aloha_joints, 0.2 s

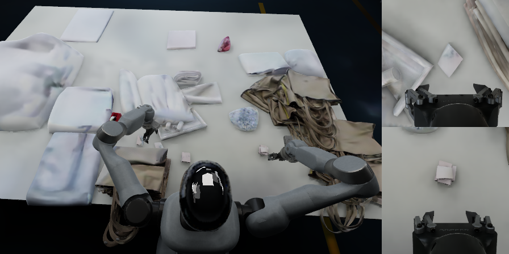R joints 82 35 -160 103 124 -29 4, 413 -483 142, 25 -1 -97, 0 -100 1, 68. L joints 150 53 -74 -64 -19 -10 57, 575 317 64, 0 -1 -100, -85 53 -1, 93. Camera -155 41 1343, 55 1 -84, 3 -100 2
[2.626, 0.929, -1.297, -1.113, -0.338, -0.182, 0.993, 0.92, 1.434, 0.604, -2.795, 1.793, 2.165, -0.514, 0.077, 0.67]

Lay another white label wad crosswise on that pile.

[2.631, 0.911, -1.296, -1.091, -0.355, -0.173, 0.999, 0.92, 1.434, 0.604, -2.795, 1.793, 2.165, -0.514, 0.077, 0.68]
